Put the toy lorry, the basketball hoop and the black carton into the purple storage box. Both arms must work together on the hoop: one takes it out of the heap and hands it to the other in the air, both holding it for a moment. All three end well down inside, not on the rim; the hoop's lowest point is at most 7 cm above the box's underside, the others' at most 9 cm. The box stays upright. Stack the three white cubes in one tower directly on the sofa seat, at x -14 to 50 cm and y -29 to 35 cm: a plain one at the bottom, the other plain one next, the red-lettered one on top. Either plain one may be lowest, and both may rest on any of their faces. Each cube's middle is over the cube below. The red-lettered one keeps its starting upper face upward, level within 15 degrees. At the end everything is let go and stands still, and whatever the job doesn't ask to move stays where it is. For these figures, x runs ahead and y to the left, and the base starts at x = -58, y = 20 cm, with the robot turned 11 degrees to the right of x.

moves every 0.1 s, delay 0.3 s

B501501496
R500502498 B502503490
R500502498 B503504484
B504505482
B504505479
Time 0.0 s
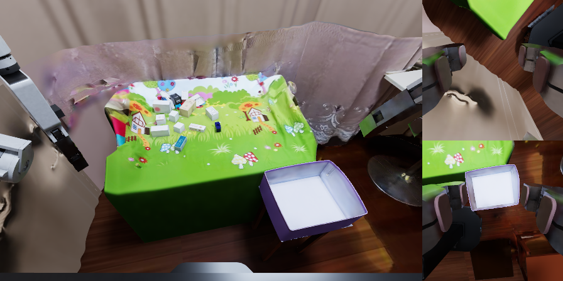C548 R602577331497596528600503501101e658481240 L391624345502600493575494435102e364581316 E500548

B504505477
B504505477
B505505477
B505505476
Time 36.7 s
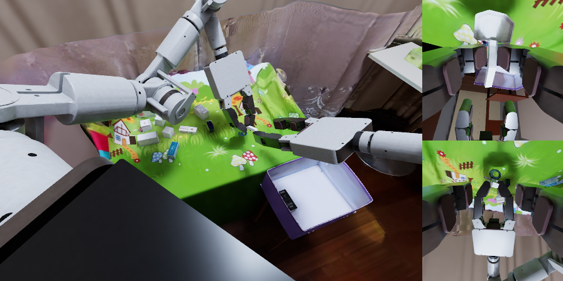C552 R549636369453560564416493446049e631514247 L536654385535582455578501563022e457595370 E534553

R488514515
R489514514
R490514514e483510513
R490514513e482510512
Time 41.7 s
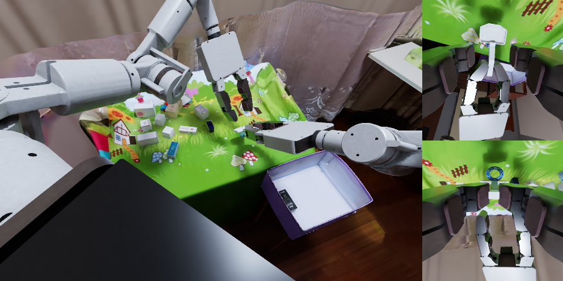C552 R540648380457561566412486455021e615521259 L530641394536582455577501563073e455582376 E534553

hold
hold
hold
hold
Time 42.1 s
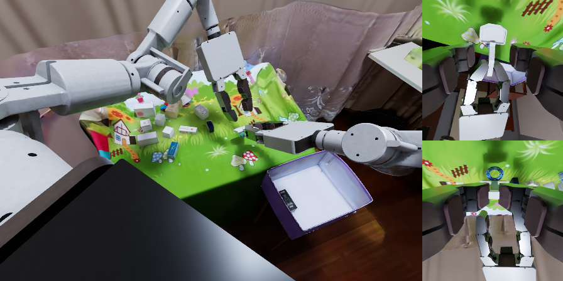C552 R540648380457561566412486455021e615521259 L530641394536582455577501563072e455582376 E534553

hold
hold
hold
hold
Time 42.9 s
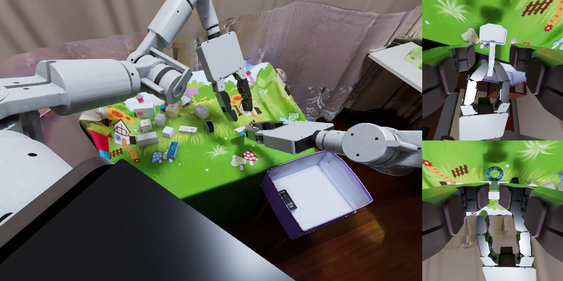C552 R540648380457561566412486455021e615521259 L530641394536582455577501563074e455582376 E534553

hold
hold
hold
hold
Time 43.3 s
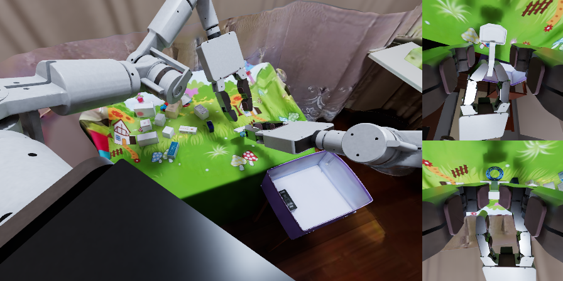C552 R540648380457561566412486455021e615521259 L530641394536582455577501563072e455582376 E534553

hold
hold
hold
hold
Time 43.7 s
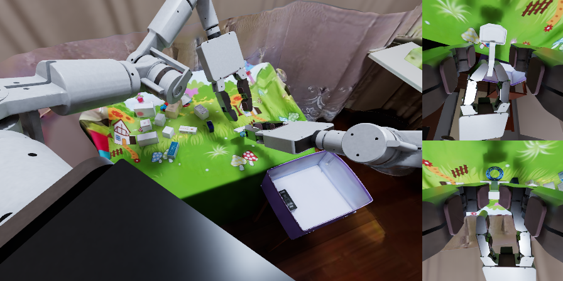C552 R540648380457561566412486455021e615521259 L530641394536582455577501563073e455582376 E534553

hold
hold
hold
hold
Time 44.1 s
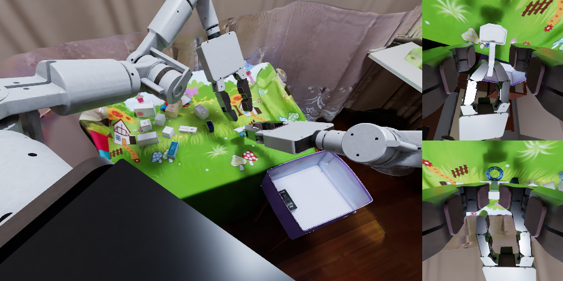C552 R540648380457561566412486455021e615521259 L530641394536582455577501563074e455582376 E534553

hold
hold
hold
hold
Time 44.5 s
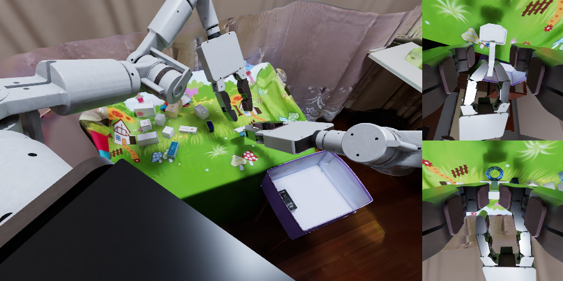C552 R540648380457561566412486455021e615521259 L530641394536582455577501563072e455582376 E534553

hold
hold
hold
hold
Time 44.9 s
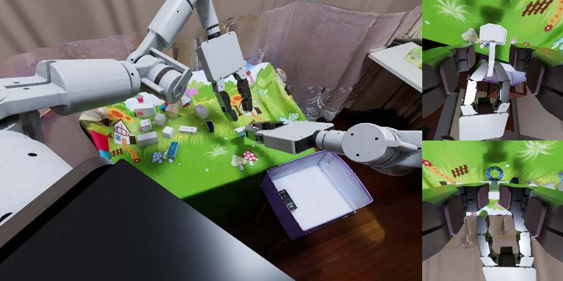C552 R540648380457561566412486455021e615521259 L530641394536582455577501563072e455582376 E534553

hold
hold
hold
hold
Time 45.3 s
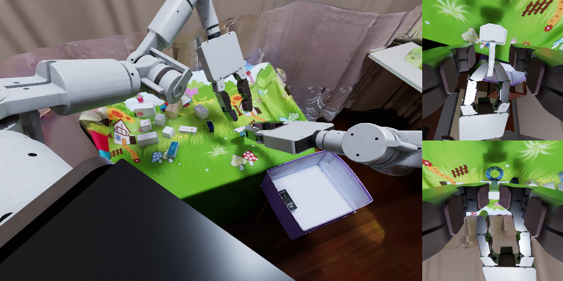C552 R540648380457561566412486455021e615521259 L530641394536582455577501563074e455582376 E534553

hold
hold
hold
hold
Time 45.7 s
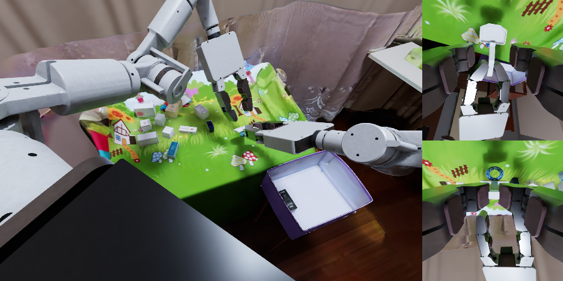C552 R540648380457561566412486455021e615521259 L530641394536582455577501563073e455582376 E534553

hold
hold
hold
hold
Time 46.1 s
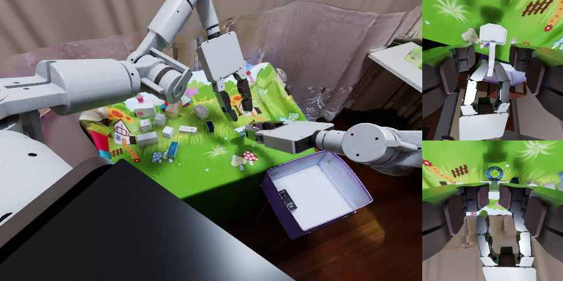C552 R540648380457561566412486455021e615521259 L530641394536582455577501563071e455582376 E534553

R508500495500499499500 L496500503501502499500
R517500490 L491500505502505499500
R531500486500499499500 L486499508504507499500
R538501481500498498500 L483499510504508499500
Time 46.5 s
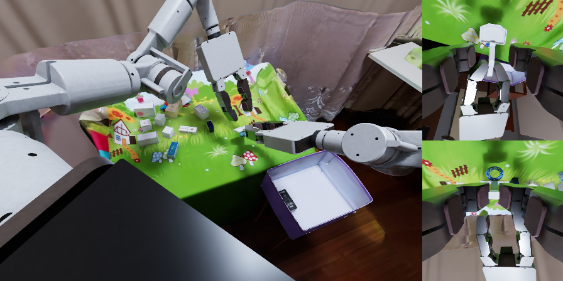C552 R540647380457561566412487454021e618521258 L529641394536582455578500562074e454582377 E534553

R548500477500497497500 L480500512505509498500
R554502473500497497500 L477499513506510498500
R558502472500498497500 L476499514506511499500
R557502471500498497500 L475499514506512499500
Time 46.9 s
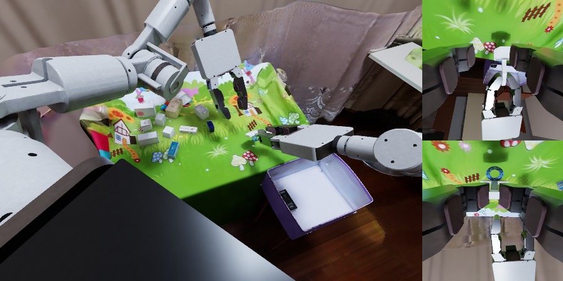C552 R555648372456563565413490451021e631521250 L522642398532584456585495552073e452578379 E534553

R557501472500497497500 L474500515506512498500
R558501472500497497500 L474500515506511498500
R558501472500498498500 L474501515506511498500
R557501472500498498500 L474501515506512498500
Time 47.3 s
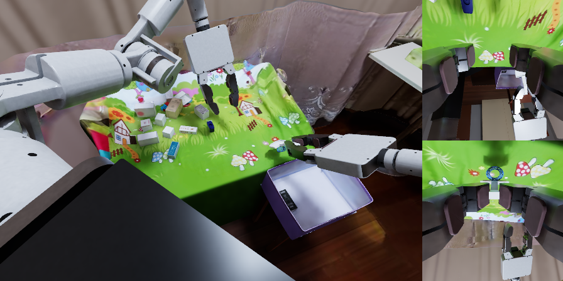C552 R579649360457565562416495446021e650523235 L512641404527587459593488534071e447575381 E534553

R556506473500498497500 L473501516506512499500e484491506
R554510474500498497500 L472502516506511499500
R542525479500498498500 L471503516506511498500
R533538485 L471503516506512498500
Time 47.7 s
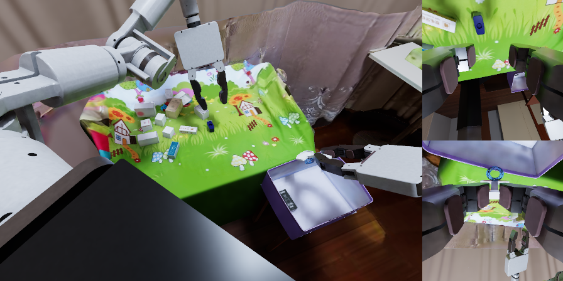C552 R602651348457567560418499442021e666531218 L501642409522590462597483515073e442572384 E534553

R516547491 L471503516506512498500
R506550496e502530510 L470504516506511498500
R501546498e499526514 L470505517506511499500
R500542499 L469505517506511499500
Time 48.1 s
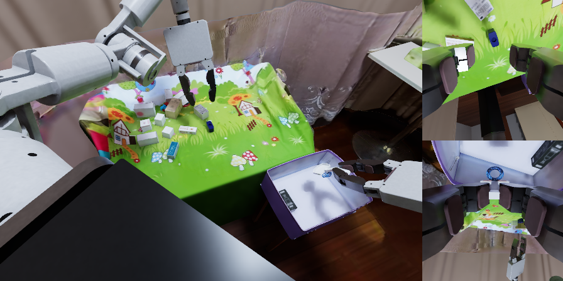C552 R615667340457568559420501440021e673545210 L488643417519592467597478494072e434571386 E534553

R499531499 L469505517506511498500
R498522499 L469506517506511498500
R499517500 L469507517505511499500
R500516500 L469507517505511499500
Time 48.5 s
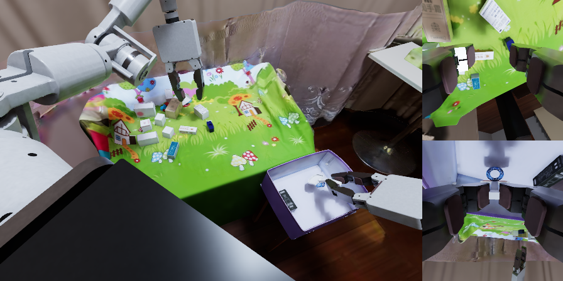C552 R615682340456568559420500441021e673554213 L476645423516594471595477477071e427572387 E534553

R500509500500499499531e498502506 L469507517505510498500
R500502499500499499531e498495506 L469508516505510498500
R503492497500500500514 L469508516505510499500
R506486493 L470508516505509499500
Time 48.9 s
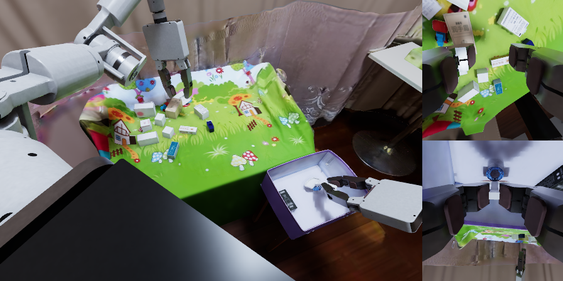C552 R615688340456568559420501440043e673558213 L464648430514596476589477460073e419573387 E534553

R511478487500500500508 L471508515505509498500
R513472483500500500511 L471509515505508499500
R512470487500501500507e502470484 L475508513504507499500
R509470491500501500510e499471489 L479507511503506499500
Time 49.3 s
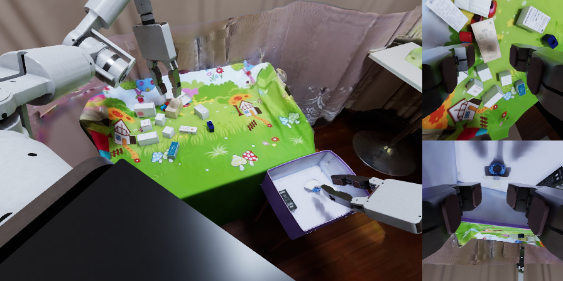C552 R618682338457568559420501440061e674553211 L451651437514597482581478445073e411574387 E534553

R512461492500500499511 L482505509502505499500
R515452491500500499516 L485504507502504499500
R525446501501500500513 L492502504
R533445510501500500511 L498501501e503503500
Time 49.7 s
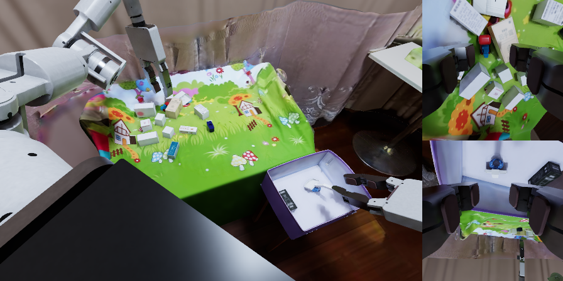C552 R622669332457569558420501440075e674542205 L443654442514598486574480436071e405575386 E534553

R540452520501501499511 Le505502500
R542455527501500499508
R539460526500500500508
R535464525500500500506e490490524
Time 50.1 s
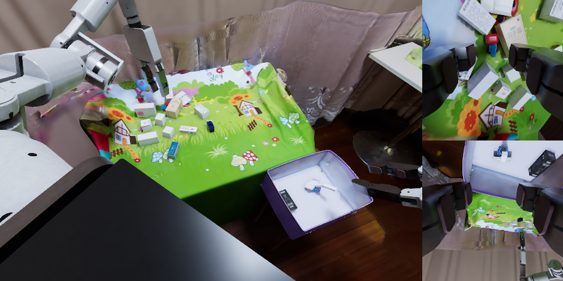C552 R636646335457569559420500440093e673532201 L441655444514598486573480435073e404575386 E534553

R527473519501500500505e489489523
R520479515501501500505
R510489507
R503497503
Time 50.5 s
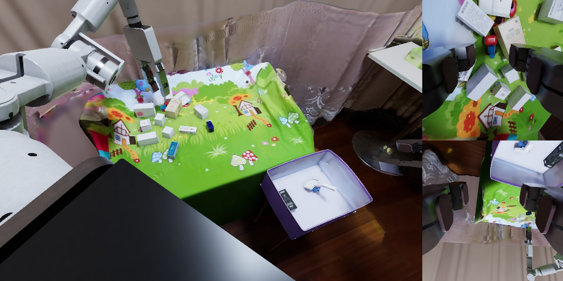C552 R649633344457568559420501440100e671530207 L441655443514598486573480435074e404575386 E534553

hold
hold
hold
hold
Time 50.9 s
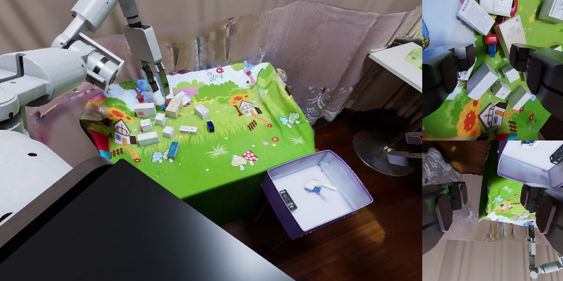C552 R651631346457568559420501441101e669529209 L441655443514598486573480435073e404575386 E534553

hold
hold
hold
hold
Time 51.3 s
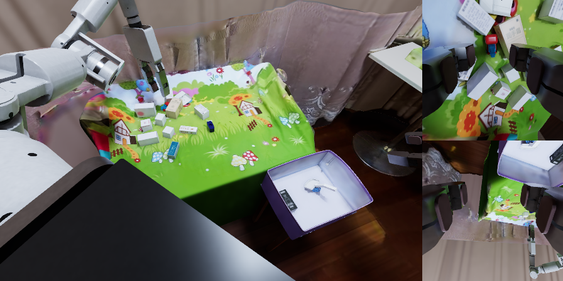C552 R651631346457568559420501440101e669529209 L441655443514598486573480435072e404575386 E534553

hold
hold
hold
hold
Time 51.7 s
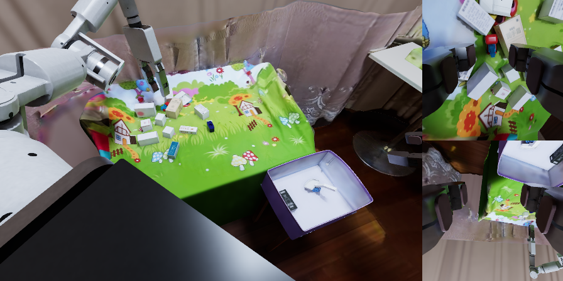C552 R651631346457568559420501440101e669529209 L441655443514598486573480435073e404575386 E534553

hold
hold
hold
hold
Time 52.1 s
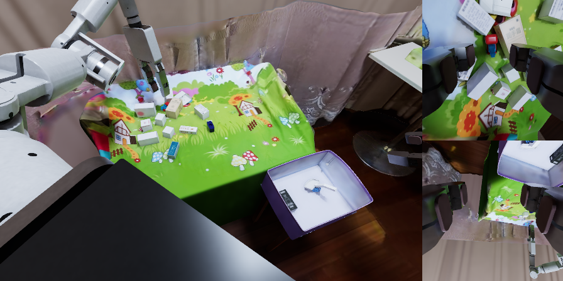C552 R651631346457568559420501440101e669529209 L441655443514598486573480435073e404575386 E534553

hold
hold
hold
hold
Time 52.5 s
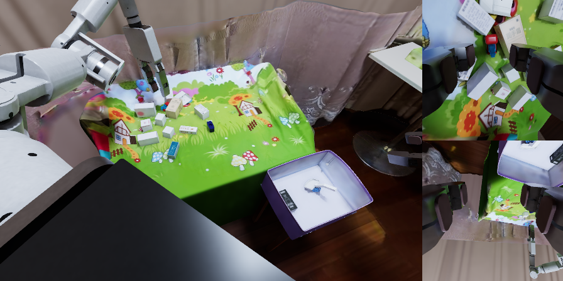C552 R651631346457568559420501440101e669529209 L441655443514598486573480435071e404575386 E534553

hold
hold
hold
hold
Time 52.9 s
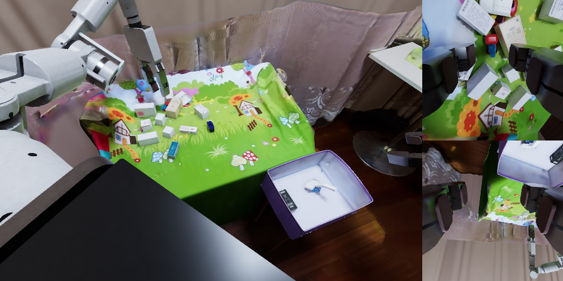C552 R651631346457568559420501440101e669529209 L441655443514598486573480435073e404575386 E534553

hold
hold
hold
hold
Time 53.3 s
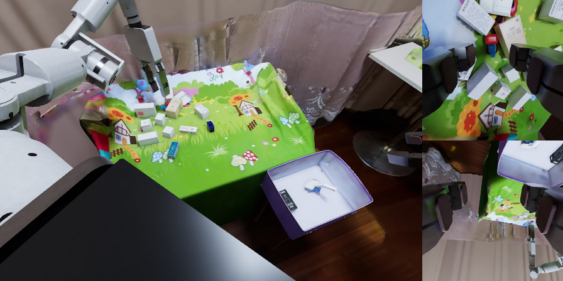C552 R651631346457568559420501440101e669529209 L441655443514598486573480435074e404575386 E534553

hold
hold
hold
hold
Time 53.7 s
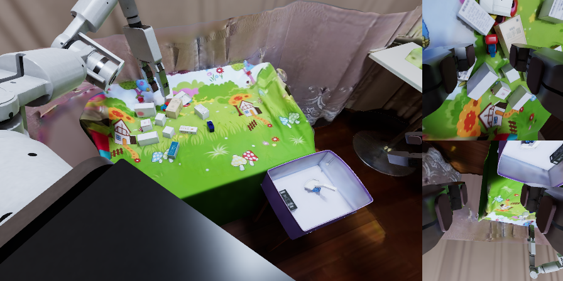C552 R651631346457568559420501440101e669529209 L441655443514598486573480435071e404575386 E534553

hold
hold
hold
hold
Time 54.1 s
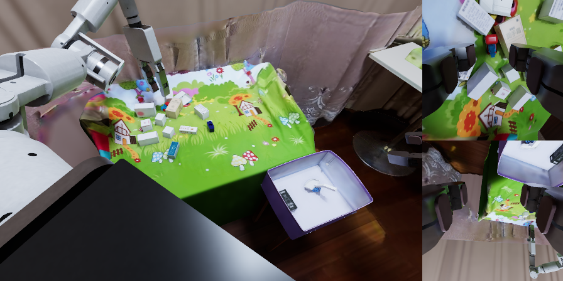C552 R651631346457568559420501440101e669529209 L441655443514598486573480435072e404575386 E534553

hold
hold
hold
hold
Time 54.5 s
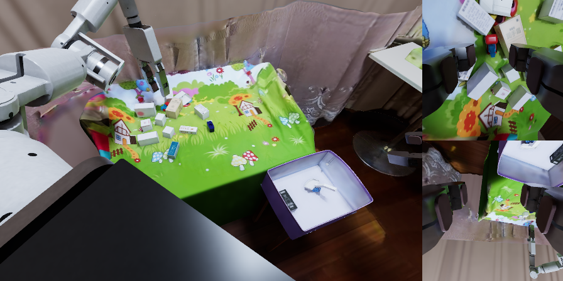C552 R651631346457568559420501440101e669529209 L441655443514598486573480435074e404575386 E534553

hold
hold
hold
hold
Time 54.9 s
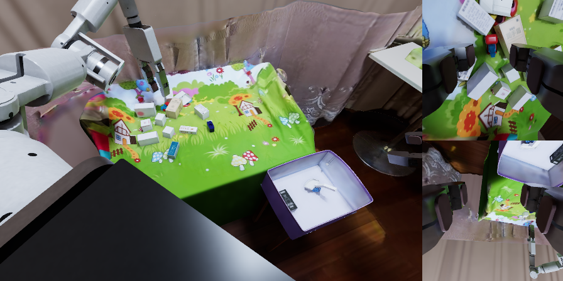C552 R651631346457568559420501440101e669529209 L441655443514598486573480435073e404575386 E534553

hold
hold
hold
hold
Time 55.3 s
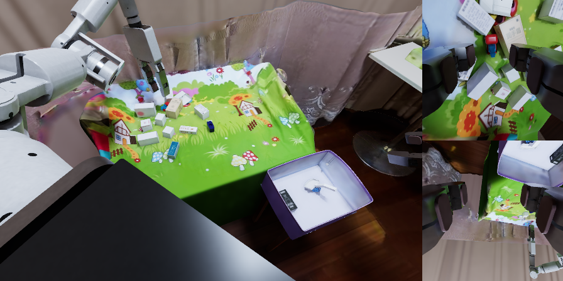C552 R651631346457568559420501440101e669529209 L441655443514598486573480435071e404575386 E534553

hold
hold
hold
hold
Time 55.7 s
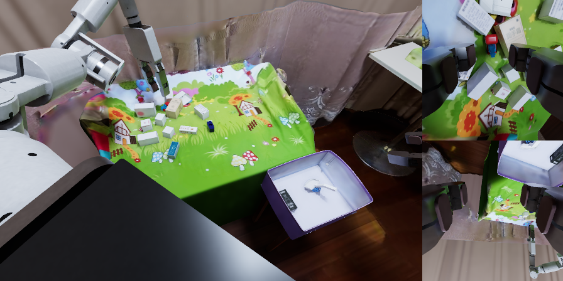C552 R651631346457568559420501440101e669529209 L441655443514598486573480435073e404575386 E534553

hold
hold
hold
hold
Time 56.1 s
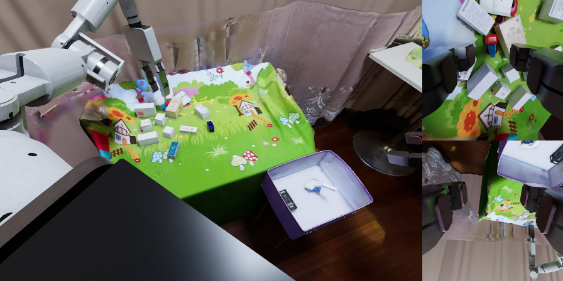C552 R651631346457568559420501440101e669529209 L441655443514598486573480435073e404575386 E534553

hold
hold
hold
hold
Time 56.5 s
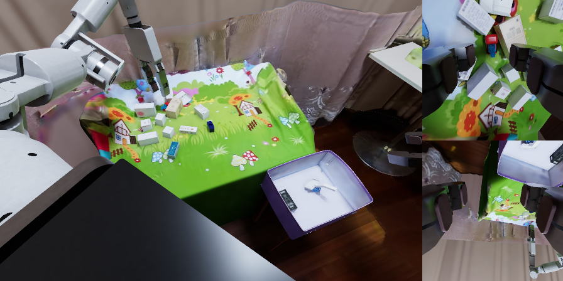C552 R651631346457568559420501440101e669529209 L441655443514598486573480435071e404575386 E534553

hold
hold
hold
hold
